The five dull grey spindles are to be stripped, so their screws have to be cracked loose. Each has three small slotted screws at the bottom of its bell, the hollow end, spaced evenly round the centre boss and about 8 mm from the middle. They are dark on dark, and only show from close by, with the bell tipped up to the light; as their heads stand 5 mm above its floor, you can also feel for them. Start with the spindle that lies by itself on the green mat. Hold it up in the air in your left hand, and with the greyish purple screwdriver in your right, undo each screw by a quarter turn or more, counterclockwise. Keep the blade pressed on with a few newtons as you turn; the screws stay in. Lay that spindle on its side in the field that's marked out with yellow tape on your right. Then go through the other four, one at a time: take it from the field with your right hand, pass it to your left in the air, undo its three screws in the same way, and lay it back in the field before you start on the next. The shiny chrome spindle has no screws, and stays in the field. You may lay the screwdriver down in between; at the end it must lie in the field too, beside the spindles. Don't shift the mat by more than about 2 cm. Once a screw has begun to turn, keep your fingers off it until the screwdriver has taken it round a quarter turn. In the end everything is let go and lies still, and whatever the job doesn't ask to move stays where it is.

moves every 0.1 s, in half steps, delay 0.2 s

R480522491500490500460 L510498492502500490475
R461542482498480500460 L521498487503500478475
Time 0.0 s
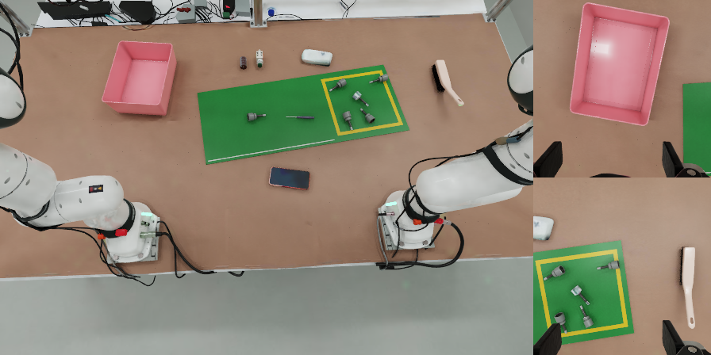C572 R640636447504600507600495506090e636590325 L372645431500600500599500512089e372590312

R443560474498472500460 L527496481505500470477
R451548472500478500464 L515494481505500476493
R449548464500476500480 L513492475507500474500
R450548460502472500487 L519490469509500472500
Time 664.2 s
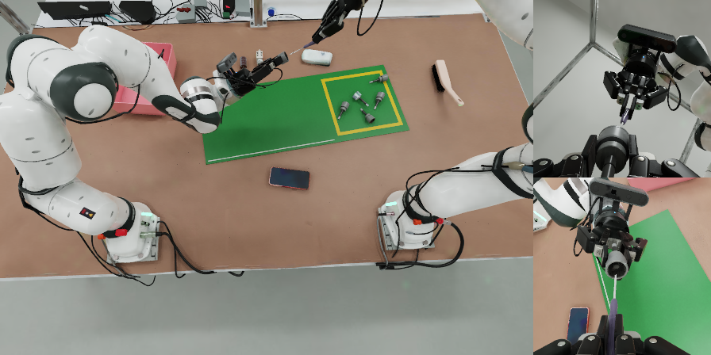C572 R538649401447583482510528596010e631586309 L516663400583446517482447417032e402608336

R480510503
R482510507
R482510511
R483510513
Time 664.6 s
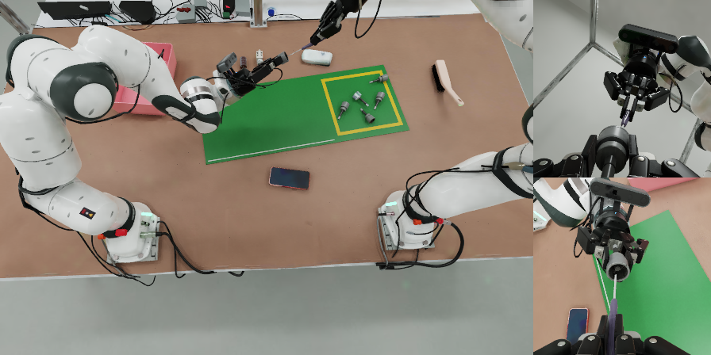C572 R536650401447583482510527596010e631586309 L516663400583446517482447417032e402608336

R483512517
R481512515
R481512515
R481512513
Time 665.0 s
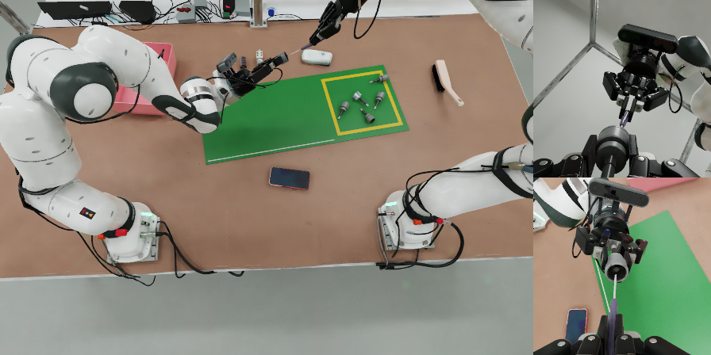C572 R536650401447583483511527596010e631586309 L516663400583446517482447417032e402608336

R481510513
R482508511
R482508511
R482508509
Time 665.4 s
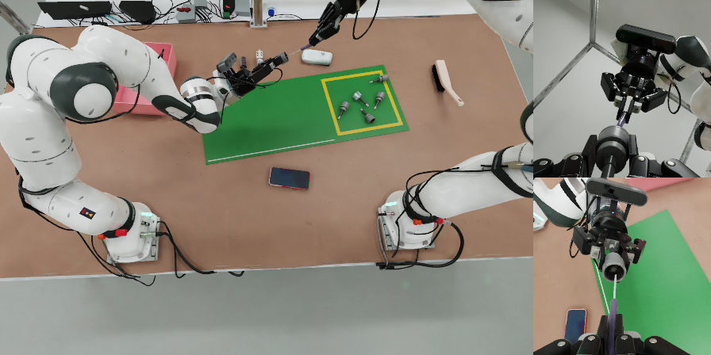C572 R536651402447583483511527596010e630586309 L516663400582446517482447417032e402608336

R482508509
R484506509
R488502509
R488500509
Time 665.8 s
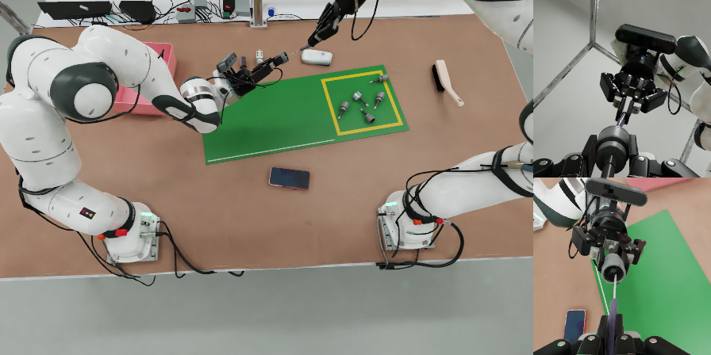C572 R535652402447583483511527596010e630587310 L516663400582446517482447417032e402608336

R490498508
R490496508
R492496506
R494496504
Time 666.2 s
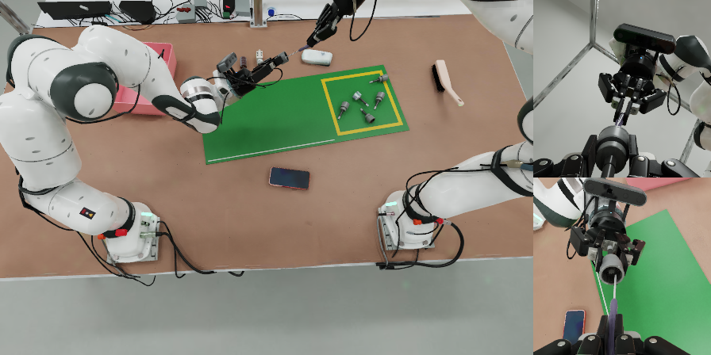C572 R534653402447583482511527596010e629587311 L516663400582446517482447417032e402608336

R498496502
hold
hold
R502498496
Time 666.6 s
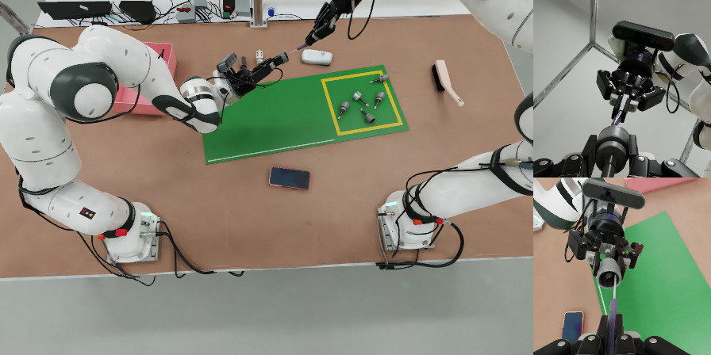C572 R533652403447583483510527596010e629587312 L516663400582446517482447417032e402608336

R502500496
R504500496
R504500496
R504500496
R504500498
R504500498
hold
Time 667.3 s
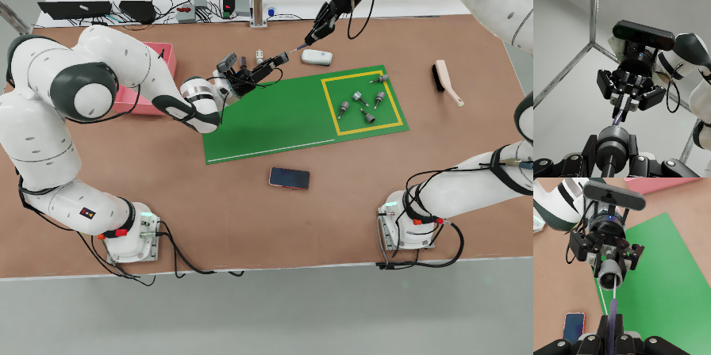C572 R533652403446582482510527596010e629587312 L516663400582446517482447417032e402608336

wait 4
R500500498
R500502500
R500504500
R498504500
R498506500
R498506500
R496508500
R496510498
R496510500
R496510500
R496510500
R498510500
R498510502
R498508502
R498506504
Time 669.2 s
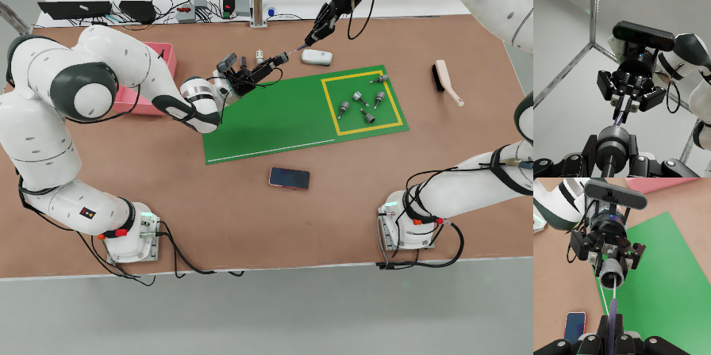C572 R533652403447582482510528595010e629587312 L516663400582446517482447417032e402608336

R498504504
R498502504
R498502504
hold
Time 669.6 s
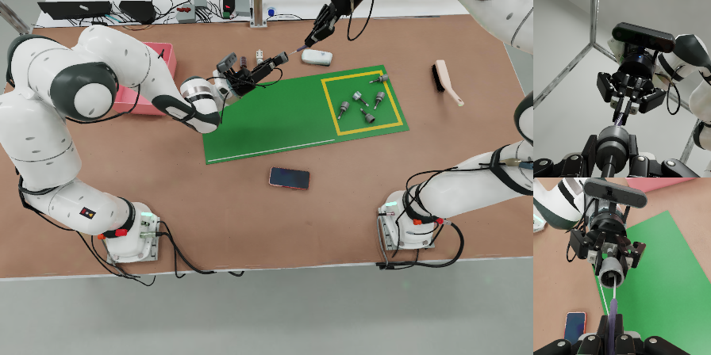C572 R533653403446582482511528595010e629587312 L515663400582446517482447417032e402608336

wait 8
R504496502
R510494502
R514488505
R518484505
R516482503
R512480499
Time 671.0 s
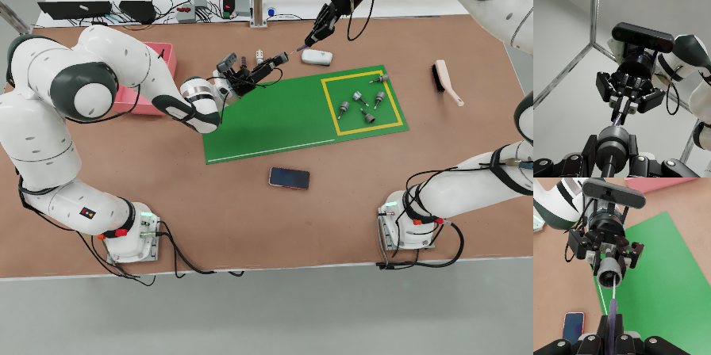C572 R533653403446582482511527596010e629587312 L516663400582446517482447417032e402608336

R508482496 L496500504
R506482496 L496500504
R504484496 L496500504
R502484494 L496502504
R502486496 L496502504
R502486496500500498491 L498502504
R500488494
R500490494
R500490494
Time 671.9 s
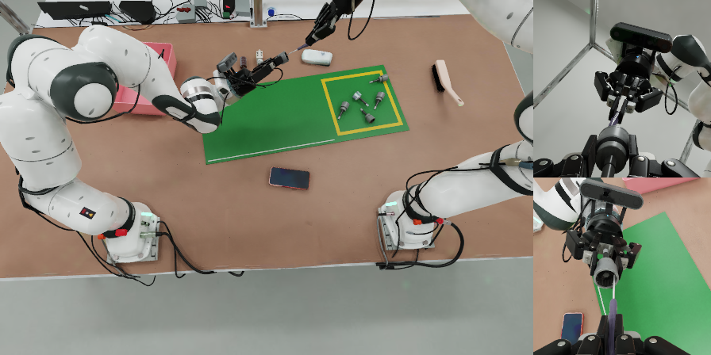C572 R534653404446582483511527596010e629587312 L516663400582446517482447417032e402608336

R500492494
R502492494
R502492494
R502492494
R502492494
R502492494
R502492494
R504492494
R504494494
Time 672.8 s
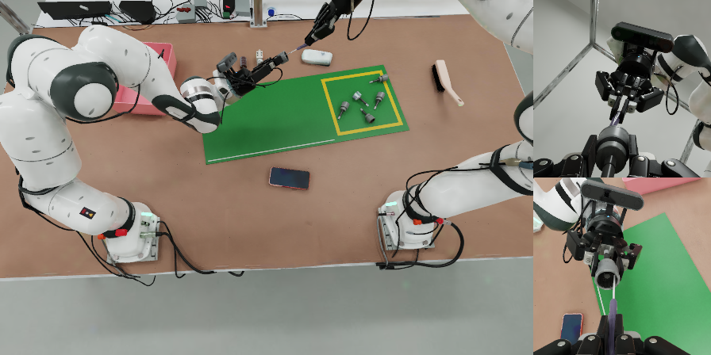C572 R533653404446582483511527596010e629587312 L516663400582446517482447417032e402608336

R504496494
R504500496
R506500498
R506502498
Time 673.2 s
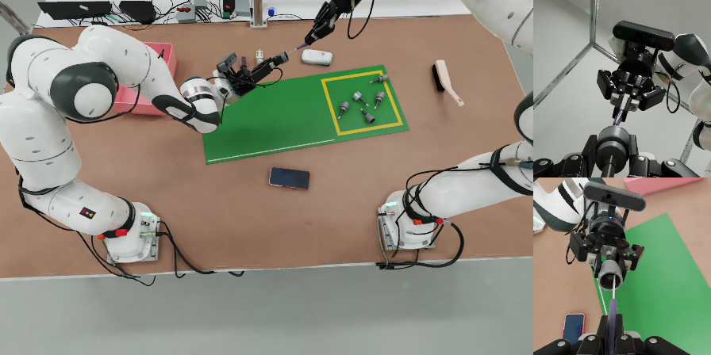C572 R533652403446582482511527596010e629587312 L516663400582446517482447417032e402608336

R504502500
R504500500
hold
hold
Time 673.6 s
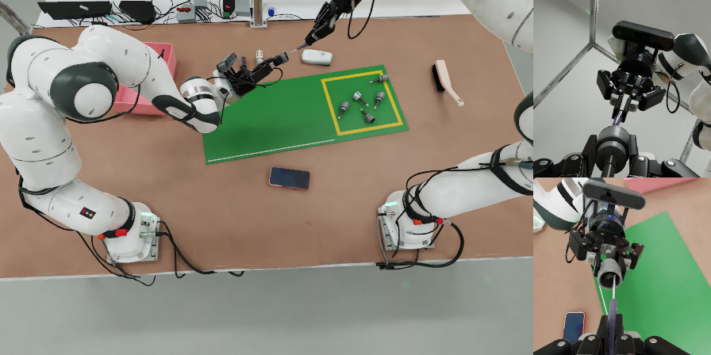C572 R533652403447583482511527596010e629587312 L516663400582446517482447417032e402608336

R500500500
R500500502
R498502502
R498504502
R498506502
R496506502
R496508502
R496508502
R496510502
R496510502
R496510504
R496510504
R498510504
R498510504
R496508504
R496508504
R496504504
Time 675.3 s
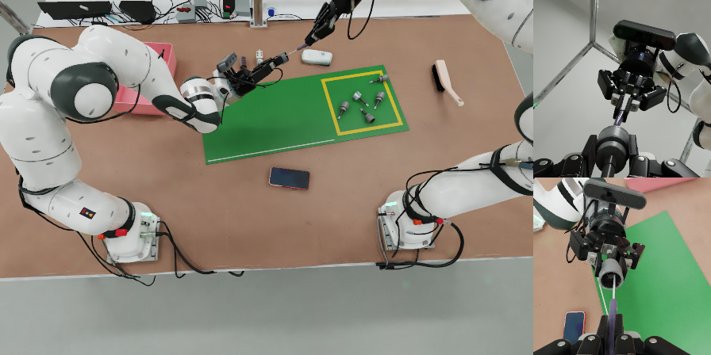C572 R533652403447583482511527596010e629587312 L516663400583446517482447417032e402608336

R498502504
hold
hold
hold
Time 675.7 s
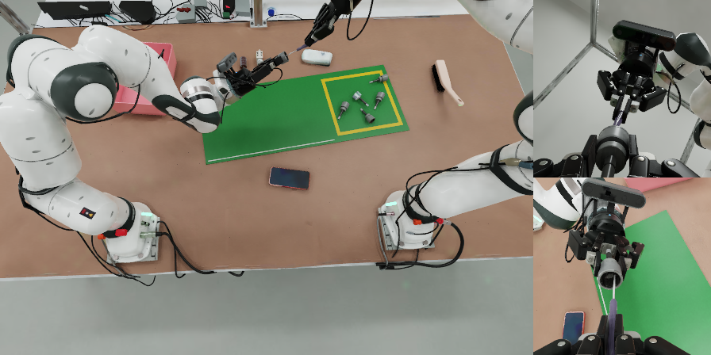C572 R533653403447583482511527596010e629587312 L516663400583446517483447417032e402608336

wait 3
R504496502
R510494502
R514490503
R516484503
R514484501
R512482497 L496498502
R508484496 L496500502
R508484494 L496500502
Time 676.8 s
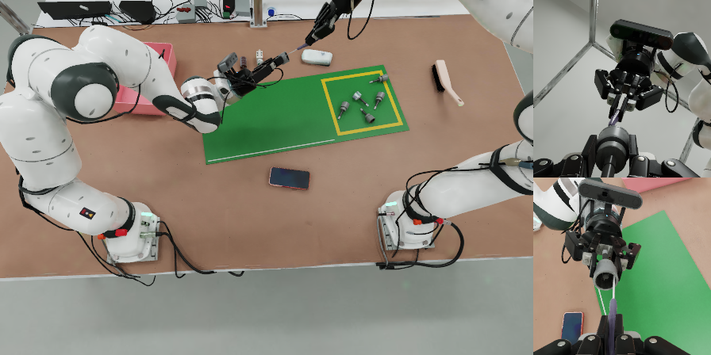C572 R534653404447583483512527596010e629587312 L516663400583446516482448417032e402608336

R506484494500500502491 L496500502
R504486494 L496500502
R504488494 L496500502
R504488494 L496500502
R502490494 L496500502
R502490494 L496500502
R502492494 L496500502
R502492492 L496500502
R502492492
R502494492
R502494492
R502494490
R502494490
R502494490
R502494492
R502494492
R500496494
R500498496
